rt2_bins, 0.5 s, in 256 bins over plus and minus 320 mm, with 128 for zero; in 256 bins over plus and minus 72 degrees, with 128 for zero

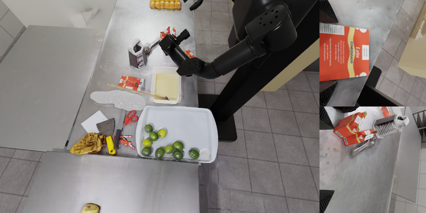R 267 -436 200, 75 34 -56, 39 -92 -2, 103. L 246 -148 -3, -51 -30 -81, -49 87 -1, 102. Camera 366 705 857, 4 -44 -90, -100 -7 -1

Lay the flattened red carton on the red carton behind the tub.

0 128 128 128 128 128 128 0 130 130 137 128 128 128 25
